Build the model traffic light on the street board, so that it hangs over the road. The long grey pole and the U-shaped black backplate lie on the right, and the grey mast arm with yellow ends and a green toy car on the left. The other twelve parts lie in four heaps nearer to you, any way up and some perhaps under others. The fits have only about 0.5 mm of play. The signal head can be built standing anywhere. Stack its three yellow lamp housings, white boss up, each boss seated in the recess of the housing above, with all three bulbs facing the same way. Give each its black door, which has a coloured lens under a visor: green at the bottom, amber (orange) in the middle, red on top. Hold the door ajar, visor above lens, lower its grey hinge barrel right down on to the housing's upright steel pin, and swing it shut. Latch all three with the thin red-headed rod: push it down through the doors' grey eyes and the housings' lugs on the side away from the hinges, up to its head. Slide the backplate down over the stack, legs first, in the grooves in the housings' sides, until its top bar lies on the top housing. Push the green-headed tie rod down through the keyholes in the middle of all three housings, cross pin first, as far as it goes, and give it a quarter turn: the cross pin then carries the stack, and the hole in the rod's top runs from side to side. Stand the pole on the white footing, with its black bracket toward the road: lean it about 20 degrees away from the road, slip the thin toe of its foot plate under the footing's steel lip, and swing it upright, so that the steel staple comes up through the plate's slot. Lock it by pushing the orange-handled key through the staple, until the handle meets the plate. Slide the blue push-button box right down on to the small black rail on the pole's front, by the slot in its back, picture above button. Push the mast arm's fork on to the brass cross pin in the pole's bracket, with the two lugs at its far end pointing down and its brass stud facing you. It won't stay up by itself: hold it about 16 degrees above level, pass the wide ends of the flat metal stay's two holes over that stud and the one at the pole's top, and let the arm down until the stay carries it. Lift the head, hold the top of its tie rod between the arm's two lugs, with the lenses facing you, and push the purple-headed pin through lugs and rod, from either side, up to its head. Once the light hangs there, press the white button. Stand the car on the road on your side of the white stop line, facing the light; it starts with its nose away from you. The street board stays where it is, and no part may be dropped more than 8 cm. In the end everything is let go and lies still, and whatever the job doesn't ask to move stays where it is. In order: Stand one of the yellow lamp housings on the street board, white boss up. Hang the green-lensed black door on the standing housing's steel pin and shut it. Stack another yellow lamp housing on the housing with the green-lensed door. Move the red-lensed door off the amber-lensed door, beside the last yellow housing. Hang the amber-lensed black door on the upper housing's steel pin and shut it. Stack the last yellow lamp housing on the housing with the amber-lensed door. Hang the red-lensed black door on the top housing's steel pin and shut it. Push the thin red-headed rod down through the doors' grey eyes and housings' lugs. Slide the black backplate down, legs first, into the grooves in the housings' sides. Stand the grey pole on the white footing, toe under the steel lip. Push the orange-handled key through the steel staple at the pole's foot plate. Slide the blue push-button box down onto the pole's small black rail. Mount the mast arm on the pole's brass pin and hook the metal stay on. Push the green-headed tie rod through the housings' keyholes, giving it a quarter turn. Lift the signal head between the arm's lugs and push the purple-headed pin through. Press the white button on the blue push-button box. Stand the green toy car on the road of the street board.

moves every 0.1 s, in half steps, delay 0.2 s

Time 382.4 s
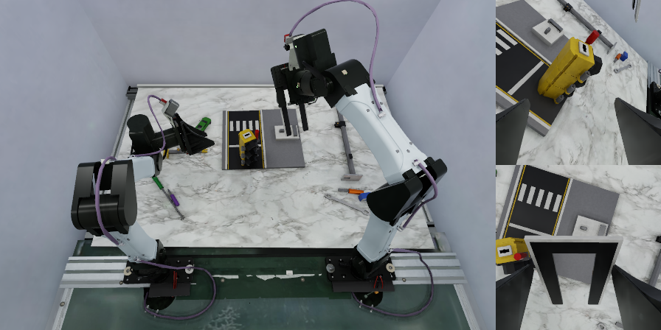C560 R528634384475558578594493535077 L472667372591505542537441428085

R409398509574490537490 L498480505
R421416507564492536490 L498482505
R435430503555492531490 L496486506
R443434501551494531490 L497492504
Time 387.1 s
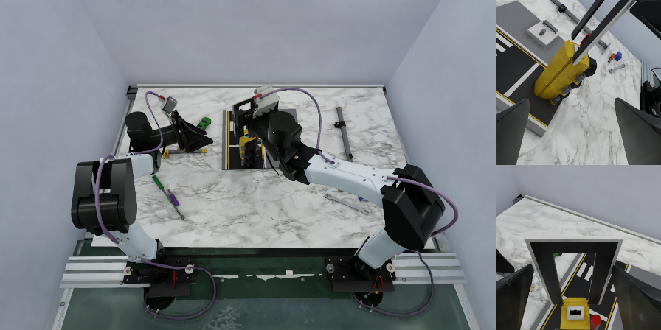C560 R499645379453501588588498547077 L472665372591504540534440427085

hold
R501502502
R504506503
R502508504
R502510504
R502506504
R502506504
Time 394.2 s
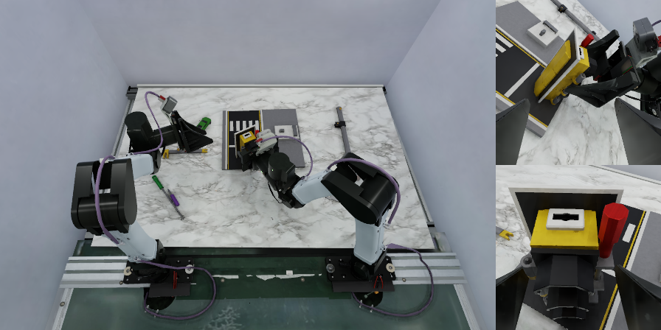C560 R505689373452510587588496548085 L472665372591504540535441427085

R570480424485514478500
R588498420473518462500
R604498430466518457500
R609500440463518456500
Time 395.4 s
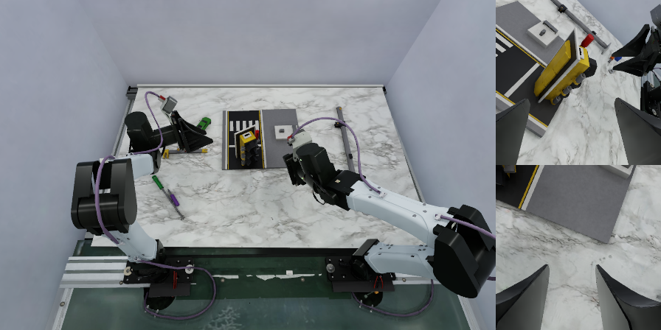C560 R547684354484567572592484535045 L472665372591504540535441427085

R636516519412524483500
R626514526417522489500
R611508526427518496500
R599506525433518499500
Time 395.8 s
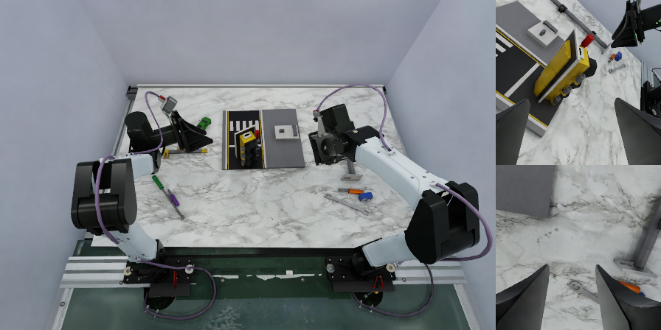C560 R569686363502591541598489519045 L472665372591504540535441427085

R584504522439514503500
R575502521444512505500
R565500515450510507500
R557498512454510507500
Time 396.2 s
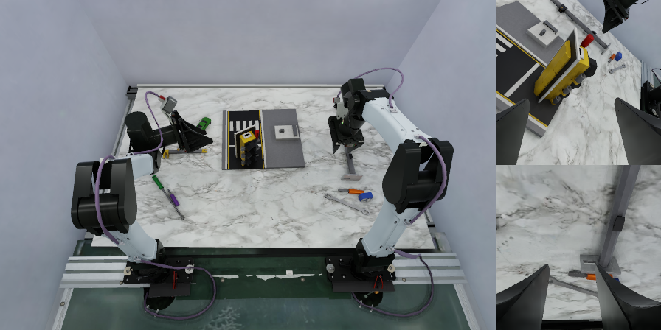C560 R585689373504599514600495506045 L472665372591504540535441427085

R550502525467506505500
R543506537478504504500
R529524524486500503500
R518538509492496502500
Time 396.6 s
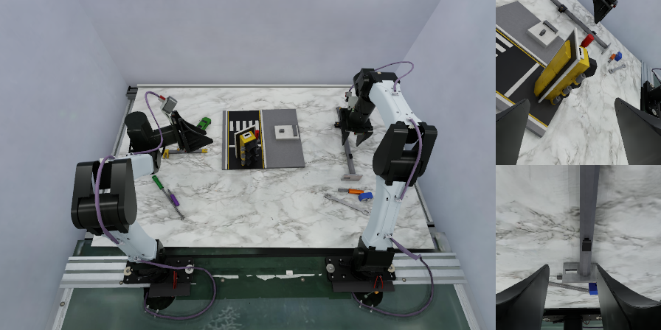C560 R594692383502600500600498496045 L472665372591504540535441427085

R506526490491492500500
R500512491496492500500
R500500496497492499500
R499498494497490499500
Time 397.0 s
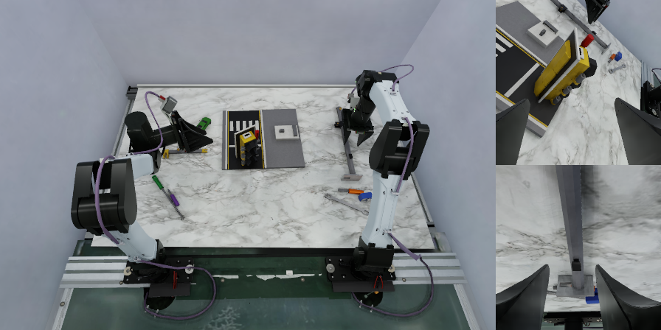C560 R596697385501600497600499494045 L472665372591504540535441427085

R500498491496490500500
R500498491496490500500
R500498491496492500500
R500498491496494500500
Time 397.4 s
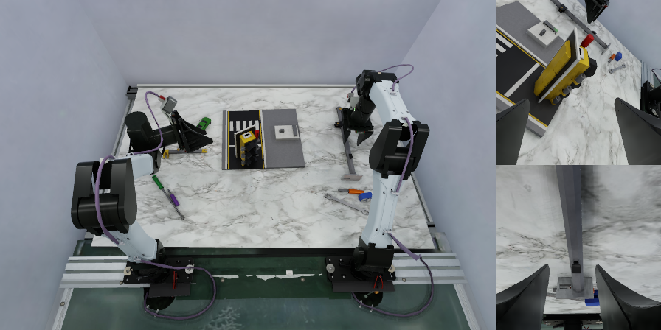C560 R597697385501600498600499496045 L472665372591504540535441427085

R498498492
R499498494
R500498496
hold
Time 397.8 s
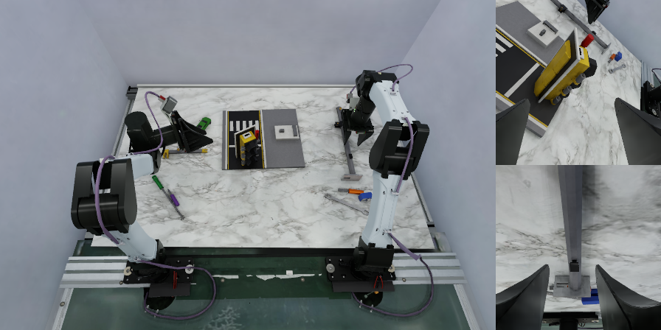C560 R597697384501600497600499498045 L472665372591504540535441427085

hold
hold
hold
R499528503502500499495
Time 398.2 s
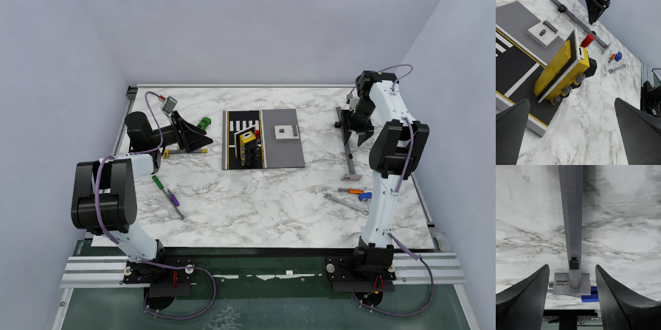C560 R597697384501600496600499498045 L472665372591504540535441427085

R496554502502498499495
R496570502
R498568505
R501542515508500498500
R501526515508500498500
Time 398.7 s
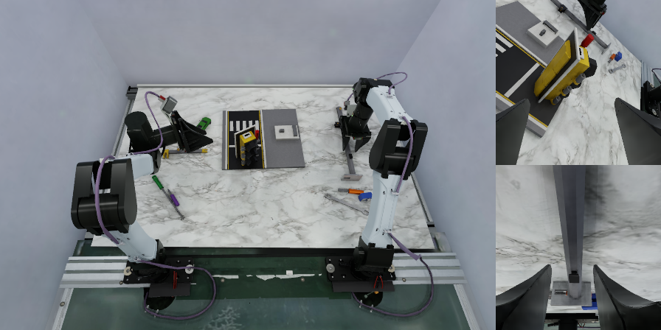C560 R596705382500600493600499498040 L472665372591504540535441427085

R502514513505500497500
R501510506
R499510503
R499510503
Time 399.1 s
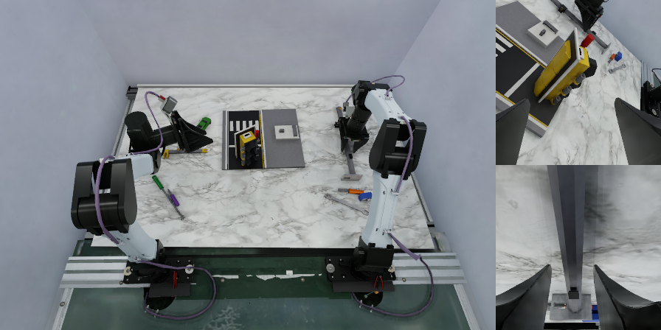C560 R597707384501600496600499498040 L472665372591504540535441427085

R498508501
R497508499
R497504499
hold
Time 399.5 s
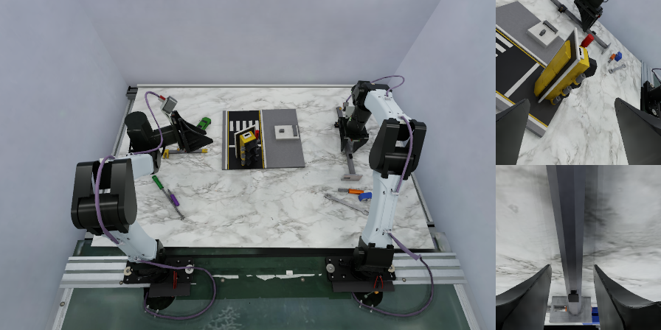C560 R597707384501600496600499498040 L472665372591504540535441427085

hold
hold
hold
hold
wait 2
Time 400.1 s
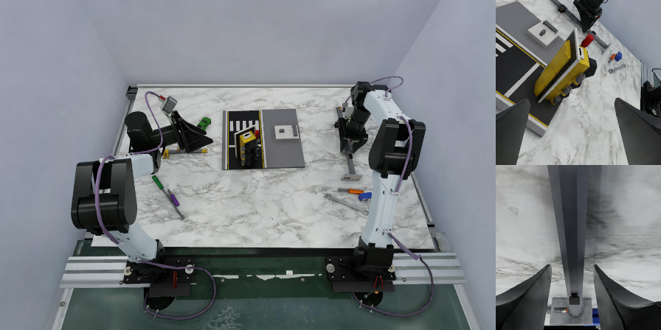C560 R596708384501600496600499499040 L472665372591504540535441427085

R502498499502500499460
R502498499502500499460
R502498499500500500473
R502498499500500500482
